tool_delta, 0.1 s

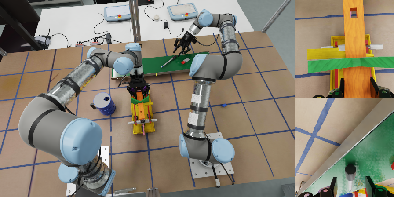R 205 905 800, -54 70 -47, 65 0 -76, 46. L -65 827 386, 6 86 -50, -99 0 -11, 39. Camera 1019, -2 91 42, 100 2 0

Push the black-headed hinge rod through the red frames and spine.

R501500507500500500499 L500500500500500500461
